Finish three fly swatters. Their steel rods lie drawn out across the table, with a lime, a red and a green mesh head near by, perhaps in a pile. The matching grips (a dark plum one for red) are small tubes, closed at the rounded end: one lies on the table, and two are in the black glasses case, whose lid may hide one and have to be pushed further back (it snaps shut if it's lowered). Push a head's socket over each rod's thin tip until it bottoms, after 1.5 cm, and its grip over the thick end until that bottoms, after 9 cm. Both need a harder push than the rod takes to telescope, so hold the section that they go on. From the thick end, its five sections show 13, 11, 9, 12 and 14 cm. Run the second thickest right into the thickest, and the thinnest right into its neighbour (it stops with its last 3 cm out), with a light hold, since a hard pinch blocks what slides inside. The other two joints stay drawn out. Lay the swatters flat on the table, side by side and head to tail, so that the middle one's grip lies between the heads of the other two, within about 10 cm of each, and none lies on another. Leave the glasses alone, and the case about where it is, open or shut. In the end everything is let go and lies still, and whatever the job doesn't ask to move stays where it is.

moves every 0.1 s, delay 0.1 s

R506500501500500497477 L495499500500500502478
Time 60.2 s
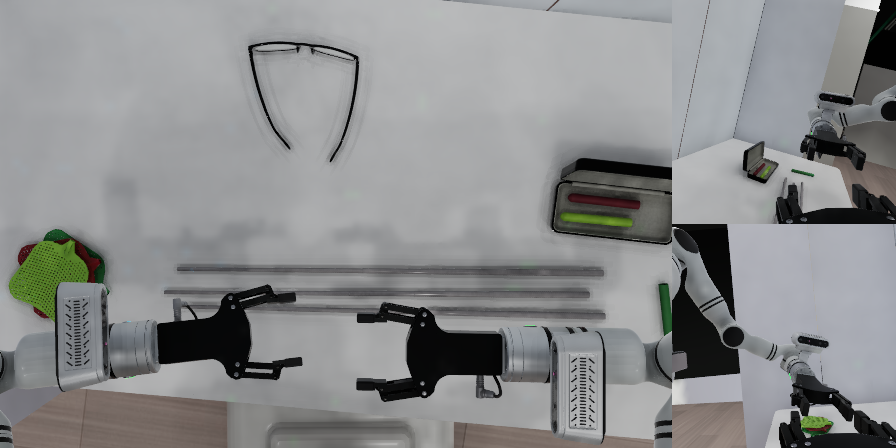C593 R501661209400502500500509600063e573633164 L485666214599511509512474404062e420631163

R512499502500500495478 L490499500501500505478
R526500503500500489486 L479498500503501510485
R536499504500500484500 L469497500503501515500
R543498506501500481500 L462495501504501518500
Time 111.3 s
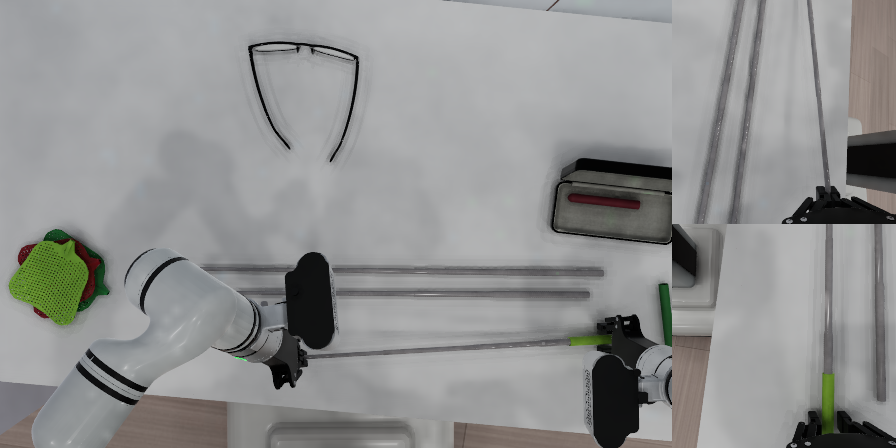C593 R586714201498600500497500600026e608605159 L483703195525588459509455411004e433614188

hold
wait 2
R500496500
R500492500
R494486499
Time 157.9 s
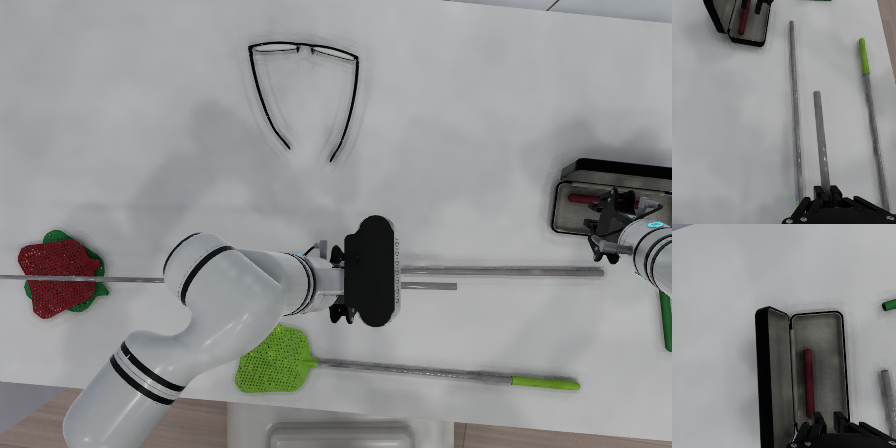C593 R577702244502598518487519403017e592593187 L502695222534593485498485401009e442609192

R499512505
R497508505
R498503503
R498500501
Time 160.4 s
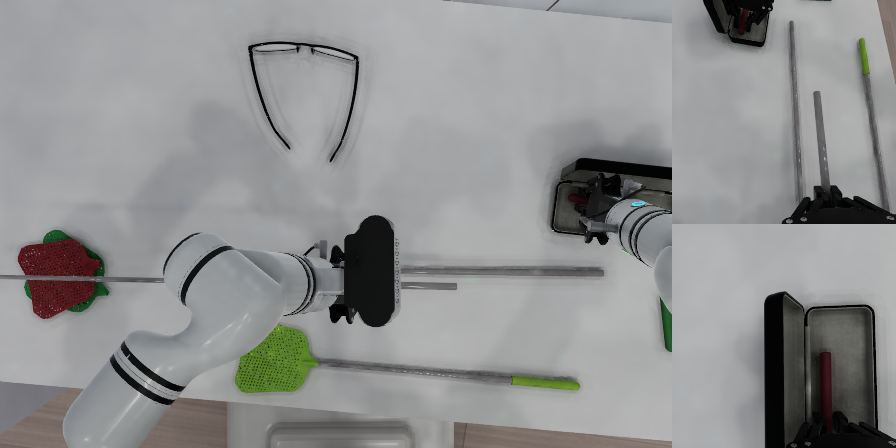C593 R577713249501598518489518402017e582603189 L502695222534593485498485401009e442609192

R501502502
R500502502
R500502501
R500500500
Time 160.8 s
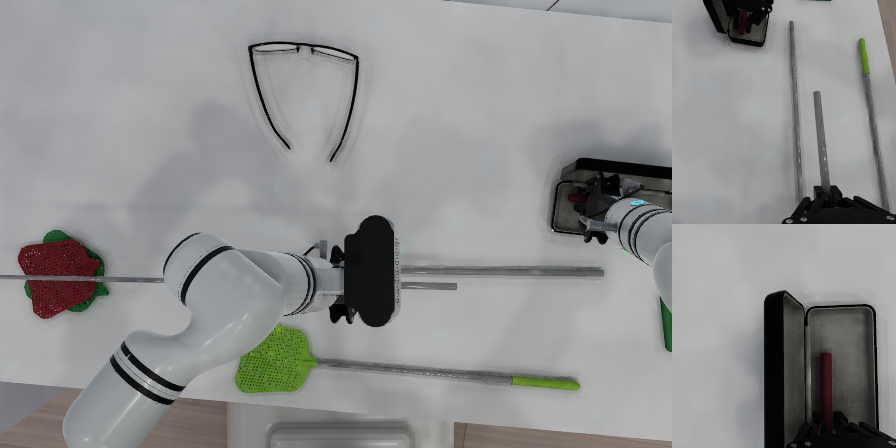C593 R578713249502598517489517402017e581604189 L502695222534593485498485401009e442609192

hold
R501499500
R504500499
R504500499
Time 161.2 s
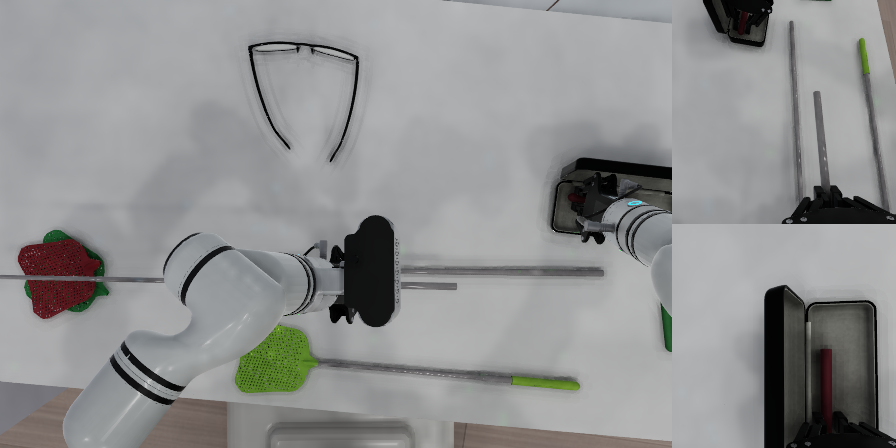C593 R577713249501598518489518402016e581604189 L502695222534593485498485401009e442609192

R505501499499500499484
R508502500499500499484
R503502500500500500489
R498501500500500501489
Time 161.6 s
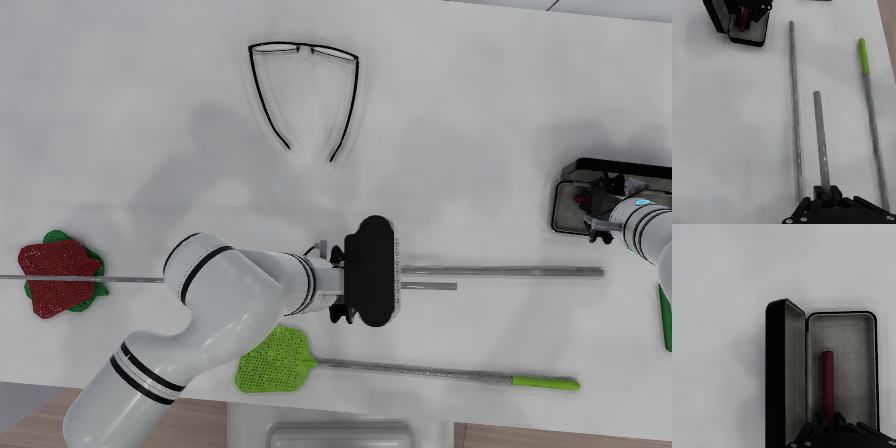C593 R579714249502599517489517402012e581604189 L502695222534593485498485401009e442609192

R498501500500500501489
R498501500
hold
hold
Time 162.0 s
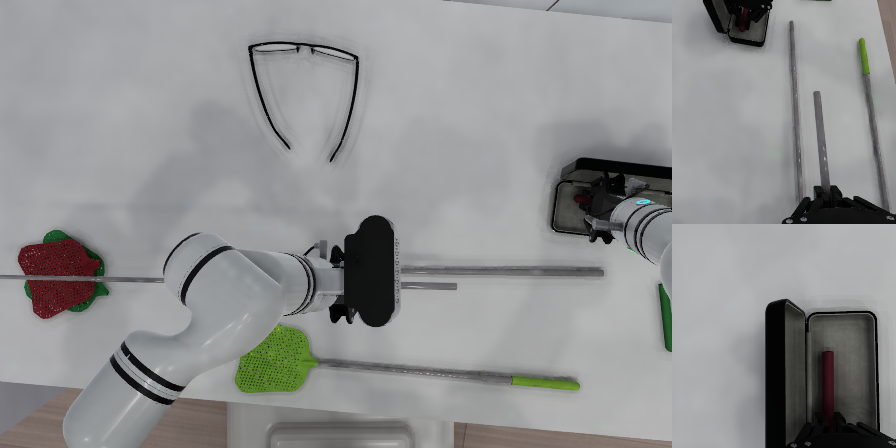C593 R579714249502599517489517402012e581604189 L502695222534593485498485401009e442609192

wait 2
R498497500
R498494499
R501486497500501500490
R505480495500503499490
R504481494502511500490
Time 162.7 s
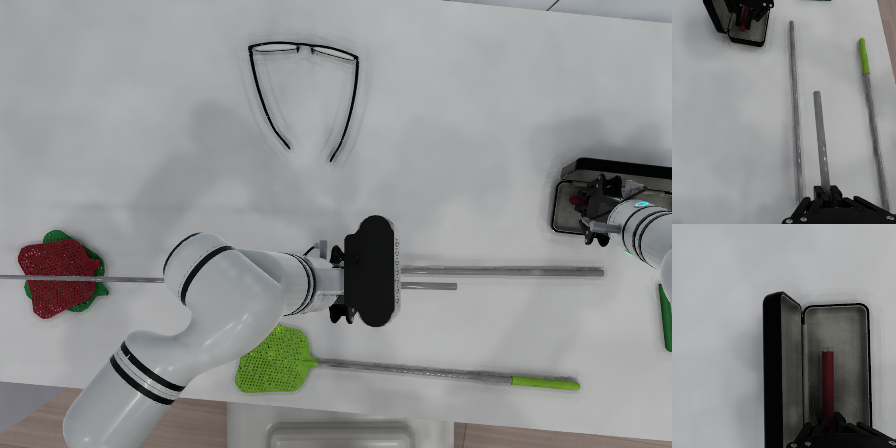C593 R577710248500599517487517402012e584601189 L502695222534593485498485401009e442609192

R502486493502518502490
R501492491502524504490
R499494492503528505490
R498496490503528505490
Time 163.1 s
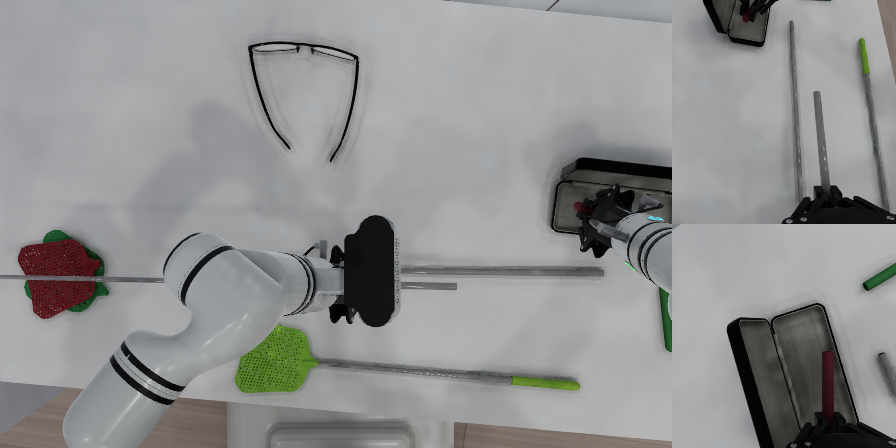C593 R575705245500598519456517412012e591595187 L502695222534593485498485401009e442609192

R498495491504528505490
R498495491503527505490
R498495491503527505490
R497495492503528506490e511502489
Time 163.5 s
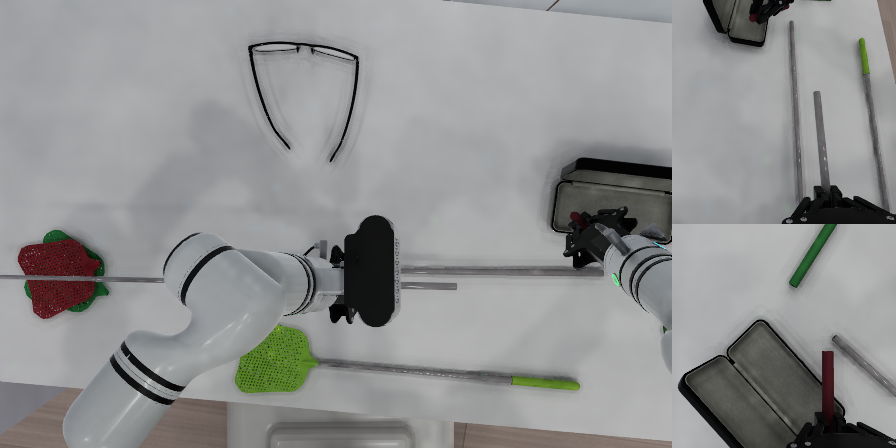C593 R573703241501597523422515440012e596592184 L502695222534593485498485401009e442609193

R496496491503528507490e511505487
R498497490503528507490 Le498495503
R497497490503527507490 Le498495503
R497495491503528507490 L501499503
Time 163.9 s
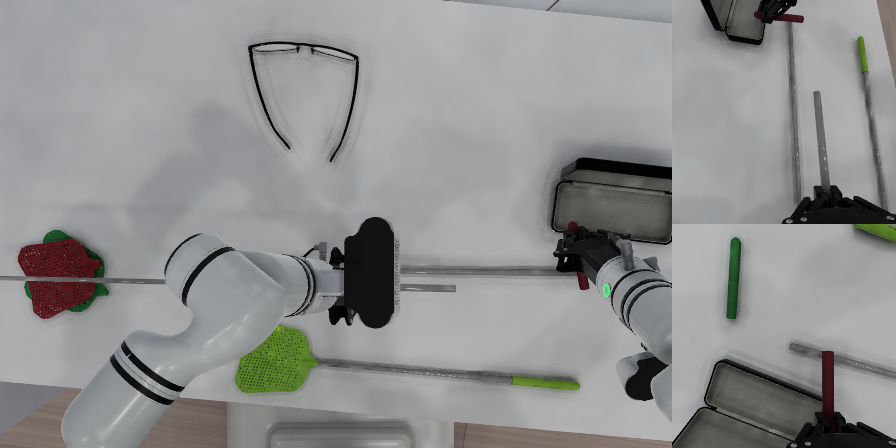C593 R570701237500596526402506479012e599593180 L502696221534593485498485401009e441608193

R496496490503528507490
R496496491504527507490
R496496490503528508490
R495497489503528509490
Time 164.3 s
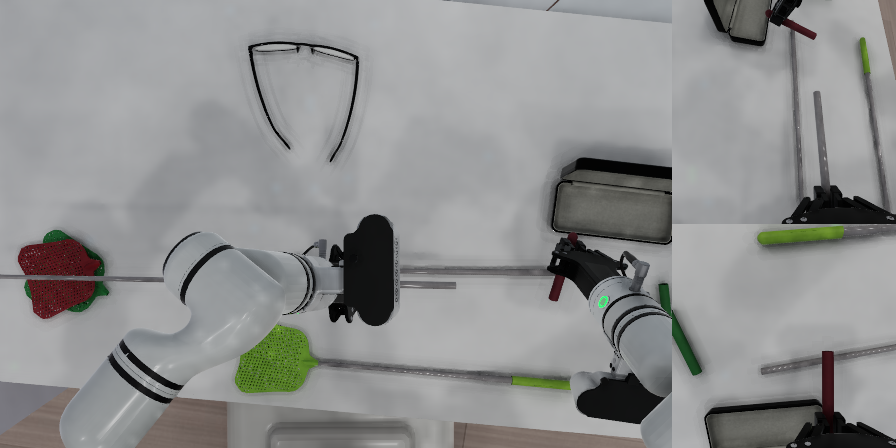C593 R568699234501595531403494522012e602596176 L502695222534593485498485401009e441608193

R494497490503527509490e505518482
R494498489503527509490
R494498489503528510490
R494498489503528510490
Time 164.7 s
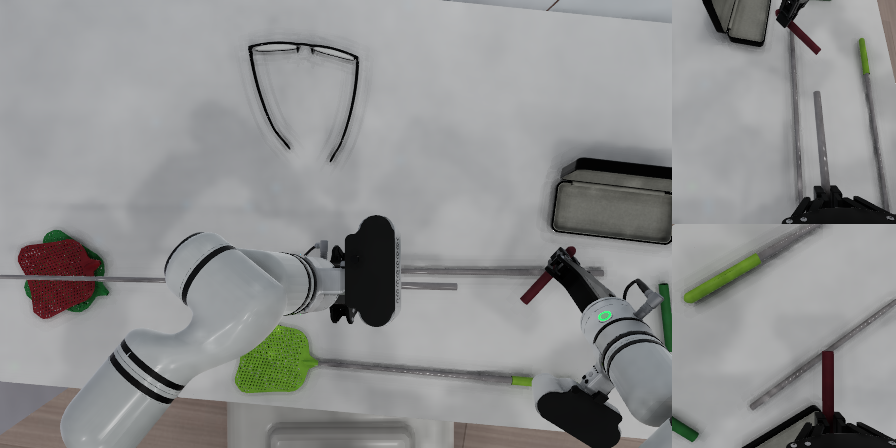C593 R565697230501594534422479559012e604602170 L503696222534593485498485401009e442607193

R494497489503528510490
R493497489503527511490
R493497489503527511490
R494497489503527511490
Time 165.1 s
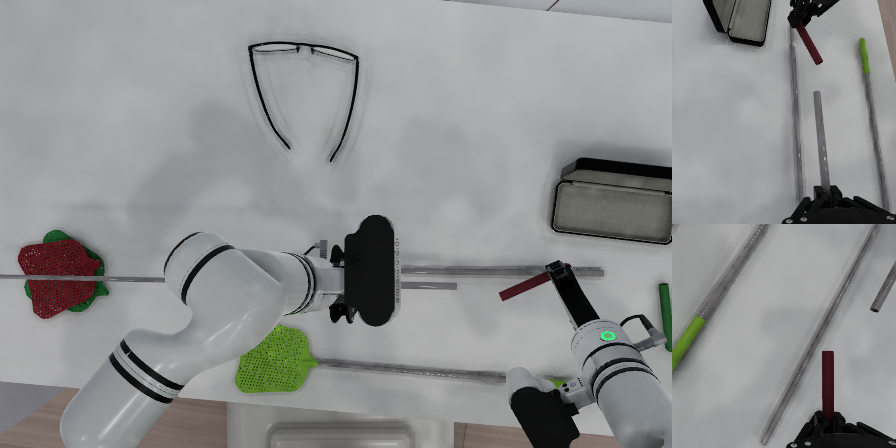C593 R563695226501592538458466584012e604610163 L503696222534593485498485401009e442607193

R492497490503527511490e490527478
R491498492503522509490e488525482
R487499492502517508490
R486499496501509504490
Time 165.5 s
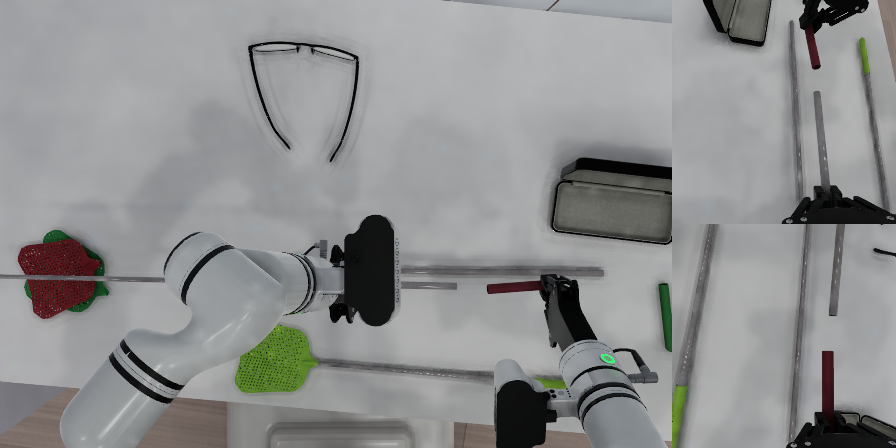C593 R560694222501591541495459591012e600619156 L502696222534593485498485401009e441607193

R484500500501503501490 Le498495503
R487500501 Le498495503
R490499501
R496499501
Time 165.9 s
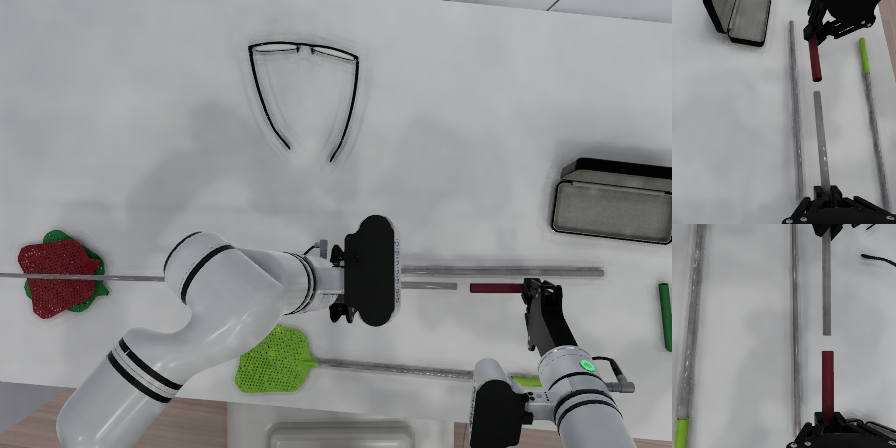C593 R555694222501591542501458591012e597622157 L503695222534593486498485401009e441606194

R498499501
hold
hold
hold
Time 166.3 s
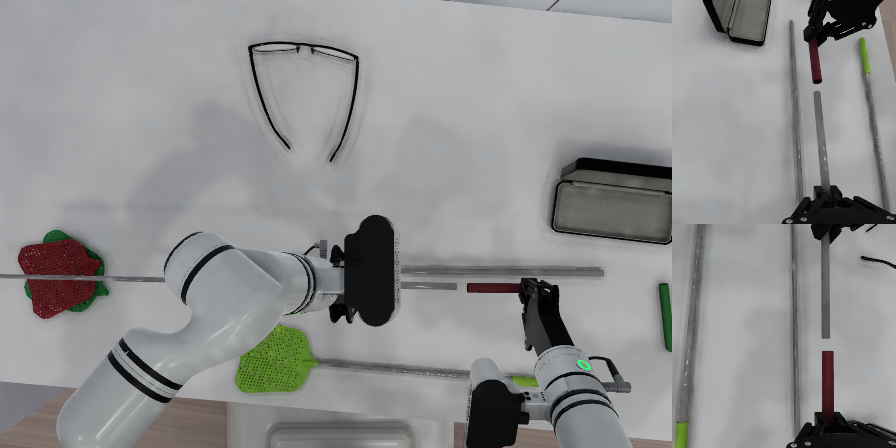C593 R554694222501591542501458591012e596623157 L502696222534593485498485401009e441606194

hold
hold
R498501500
R496502500
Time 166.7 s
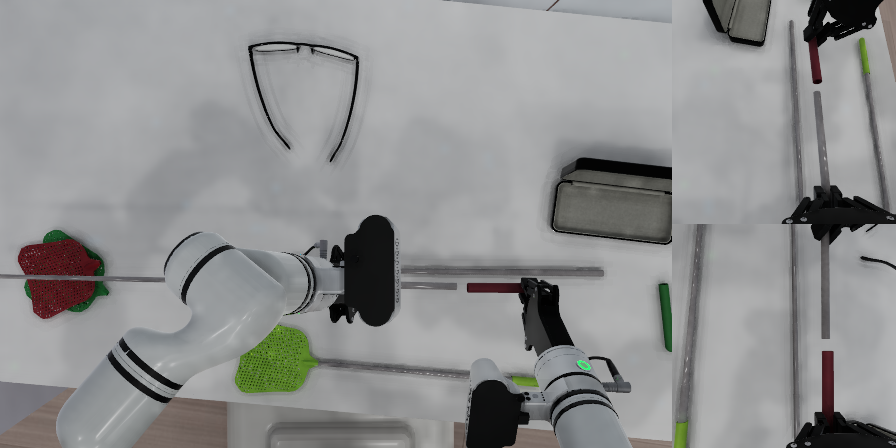C593 R554694222501591542501458591012e596623157 L502696222534593485498485401009e441606194

R494502500500501499490
R495502500
R495501500
Re499499505
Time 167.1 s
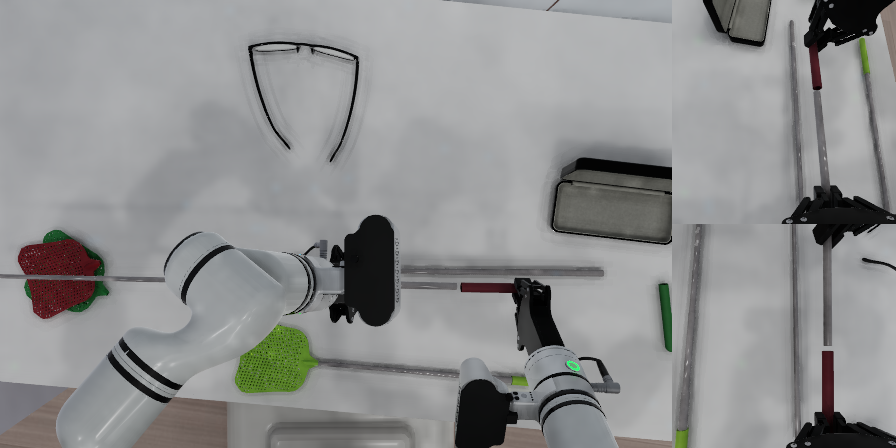C593 R552694222503591542501458591012e594624158 L502696222534593485498485401009e441606194

Re500498505
hold
hold
hold
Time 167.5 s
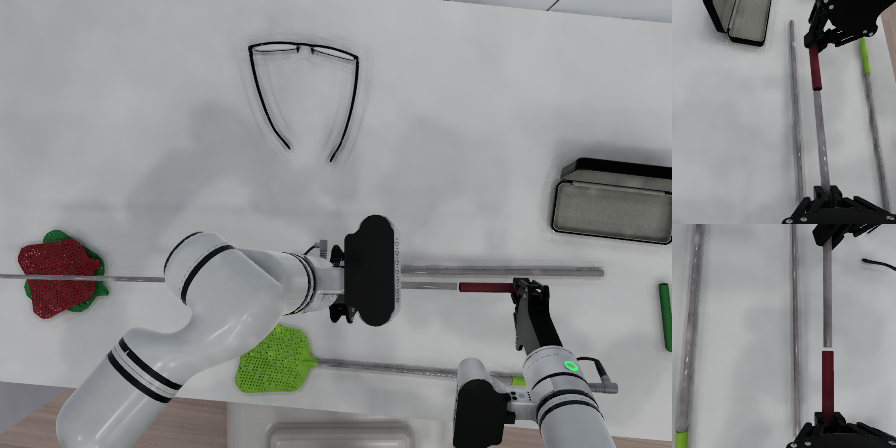C593 R552694222503591542502458591012e594624159 L502696222534593485498485401009e441606194

R500501501499500499504
R499501501
R496500501
R496500500
R496500500
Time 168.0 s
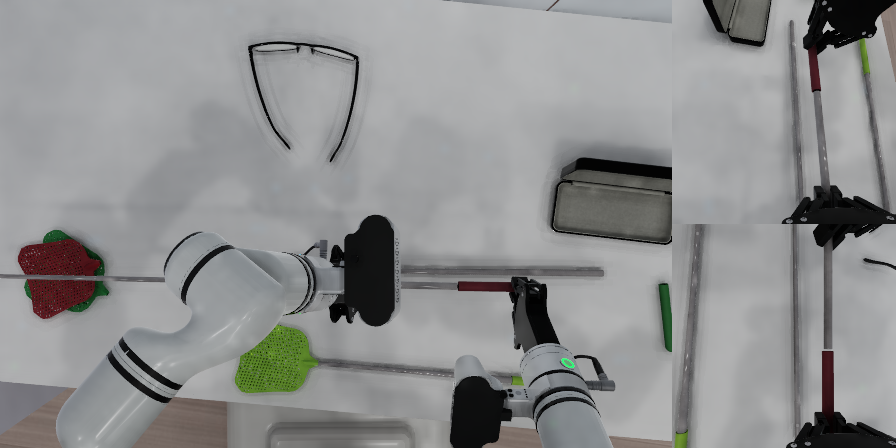C593 R551695222503591542501458591012e593624160 L502696222534593485498485401009e441606194

R496500500
R496500500e500497506
R495500501e501496507
R494500501
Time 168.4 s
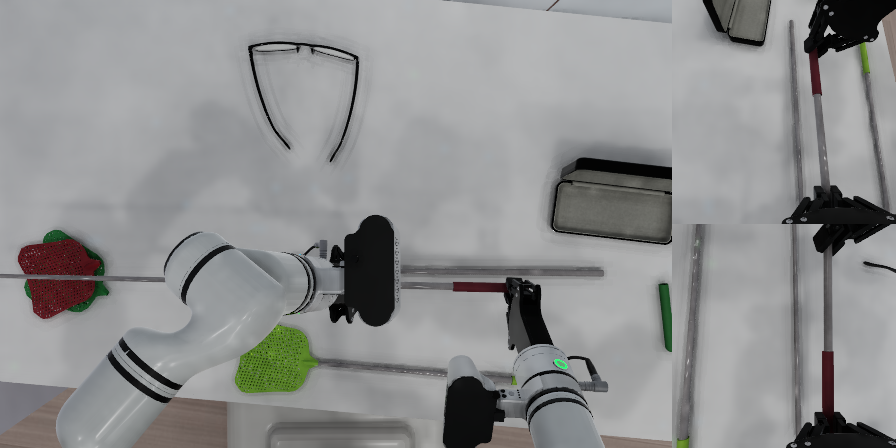C593 R549695222503591542502458591012e592624162 L502696222534593485498485401009e441606194

R493500501
R495501500
R495500500
R495500500
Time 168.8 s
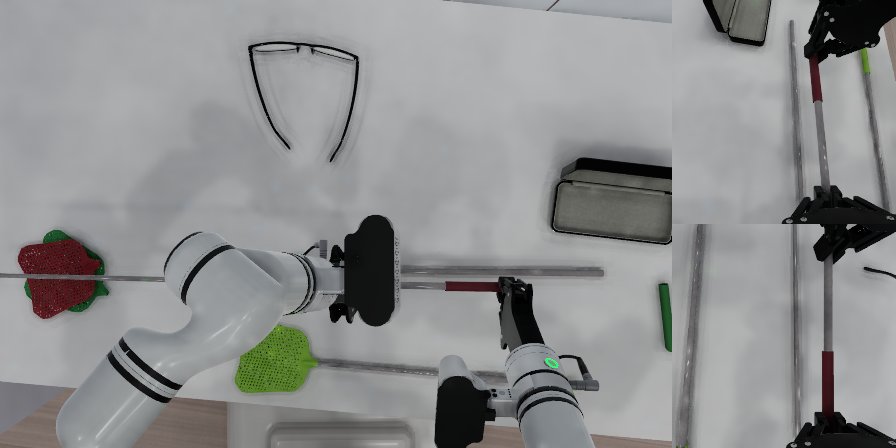C593 R547695222503591542501458591012e591624164 L502696222534593485498485401009e441606194

R494500501e499496508
R497500501e501495506
hold
hold
